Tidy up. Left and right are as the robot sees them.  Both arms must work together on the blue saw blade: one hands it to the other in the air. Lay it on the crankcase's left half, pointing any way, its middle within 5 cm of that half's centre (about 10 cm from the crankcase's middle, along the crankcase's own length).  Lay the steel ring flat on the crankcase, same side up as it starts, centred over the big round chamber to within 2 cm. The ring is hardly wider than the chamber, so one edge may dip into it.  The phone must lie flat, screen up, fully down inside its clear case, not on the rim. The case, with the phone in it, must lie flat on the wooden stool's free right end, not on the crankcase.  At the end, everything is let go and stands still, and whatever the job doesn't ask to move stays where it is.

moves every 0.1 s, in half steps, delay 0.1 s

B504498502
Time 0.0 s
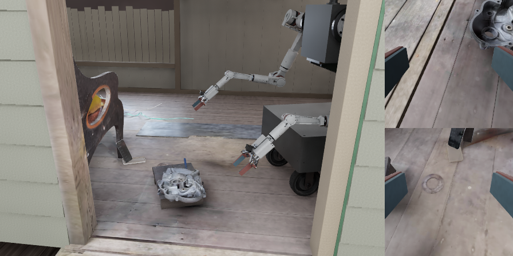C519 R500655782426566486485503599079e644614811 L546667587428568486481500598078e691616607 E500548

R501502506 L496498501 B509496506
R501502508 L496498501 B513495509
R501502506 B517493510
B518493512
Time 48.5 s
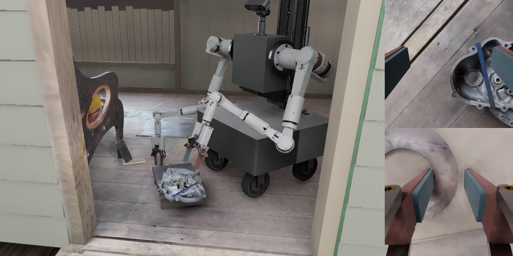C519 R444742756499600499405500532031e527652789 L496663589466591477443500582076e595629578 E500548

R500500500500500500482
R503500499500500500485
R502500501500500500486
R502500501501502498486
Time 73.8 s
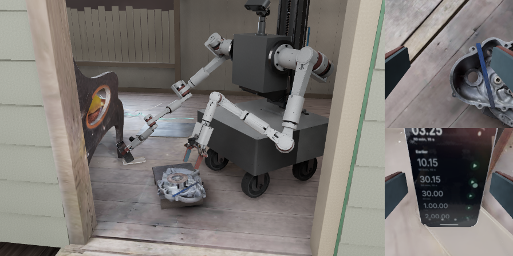C519 R388727772435568533545499589078e489638809 L496663589466591477443500582076e595629579 E500548

R496502507
R495504504
R495504504
R495504504
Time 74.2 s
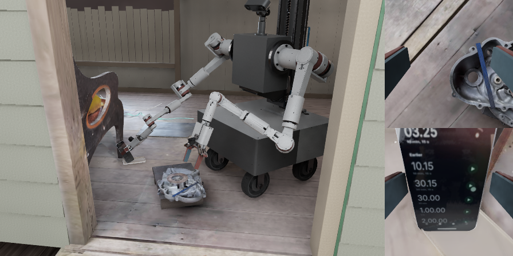C519 R387728773436569534546499589078e489637809 L496663589466591477443500582076e595629579 E500548

R495504504
R495504504
R494504503
R494504503
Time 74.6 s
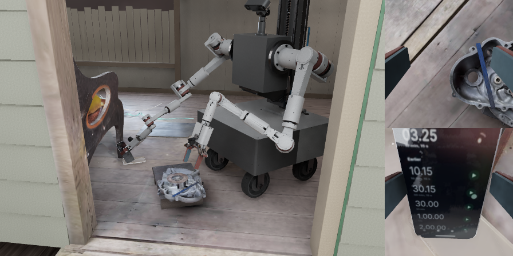C519 R386729775436569534546499589078e488637809 L496663589466591477443500582076e595629579 E500548

R495502501
hold
hold
hold
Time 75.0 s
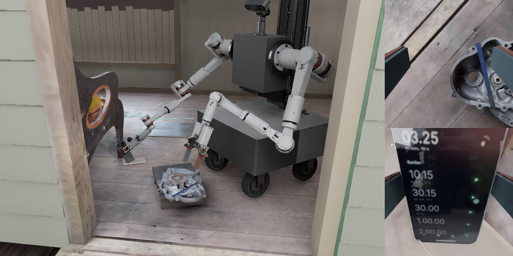C519 R385729775436569534546499589078e488637808 L496663589466591477443500582076e595629579 E500548

hold
R500500500498500499480
R500500500498502499480
R501500503500502500486
R500500500500500500485
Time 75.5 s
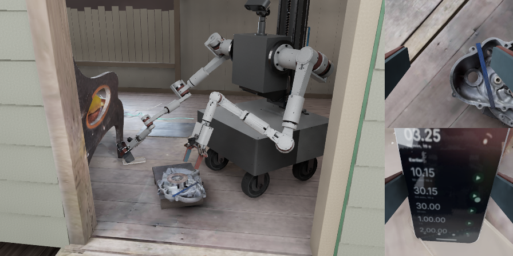C519 R385729774436569534546499589073e488637809 L496663589466591477443500582076e595629579 E500548

R500500500500500500485
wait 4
R501490498
R503482499
R505480496
R502480497
R501480498
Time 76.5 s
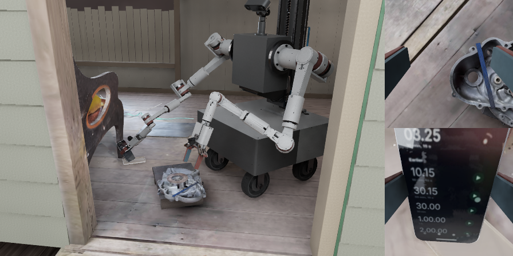C519 R386727774437570534547500588073e488637810 L496663589466591477443500582076e595629579 E500548

R503478499
R501488498
hold
hold
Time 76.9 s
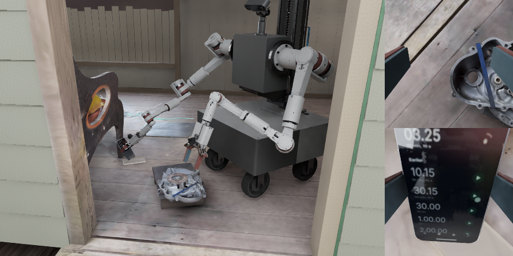C519 R386723774437570534547500588073e488636811 L496663589466591477443500582076e595629579 E500548

hold
R520470489
R542440476
R545432470
R542432471
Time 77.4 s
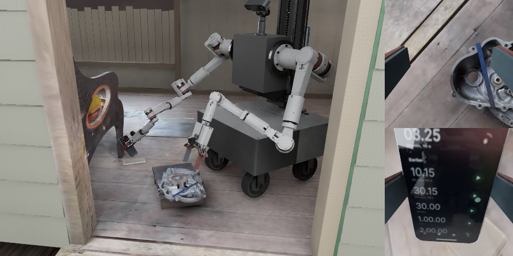C519 R393716771437570534547499588073e489636814 L496663589466591477443500582076e595629579 E500548

R523462484
R503492495
hold
hold
